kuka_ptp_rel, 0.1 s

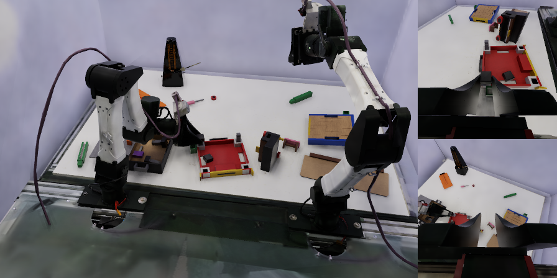R joints 15 66 79 -36 -9 -4, 329 -191 346, 84 39 -37, 43 -90 1, 34. L joints -14 101 18 65 59 17, 269 95 55, 27 -95 -17, -96 -27 -3, 26. Camera -714 -79 863, 77 11 -63, 14 -99 0

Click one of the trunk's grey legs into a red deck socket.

R: GRIP(34.7)
L: PTP_REL {A1 0.03, A2 0.09, A3 0.00, A4 0.15, A5 0.04, A6 -0.05}
L: GRIP(10.1)
